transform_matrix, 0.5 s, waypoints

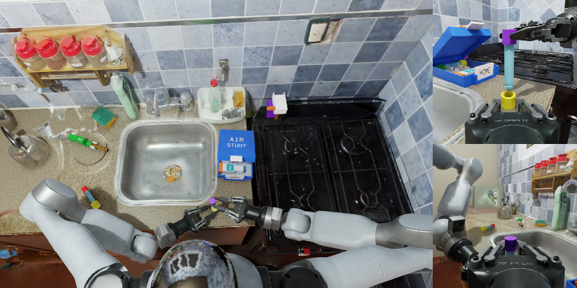R 279 -17 132, 34 94 -10, 94 -34 1, 22. L 281 -18 16, 48 -85 -21, -87 -49 1, 27. Camera 21 -42 1143, 43 1 -90, -3 -100 -2
right matrix: 0.020 0.941 0.337 0.279 0.094 -0.338 0.937 -0.017 0.995 0.012 -0.095 0.132; gripper: 0.022
left matrix: 0.108 -0.870 0.481 0.281 -0.181 -0.493 -0.851 -0.018 0.977 0.005 -0.211 0.016; gripper: 0.027

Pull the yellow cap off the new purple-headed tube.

right matrix: 0.028 0.942 0.334 0.279 0.086 -0.336 0.938 -0.018 0.996 0.003 -0.091 0.131; gripper: 0.000
left matrix: 0.116 -0.869 0.481 0.279 -0.199 -0.495 -0.846 -0.015 0.973 0.002 -0.230 0.009; gripper: 0.000
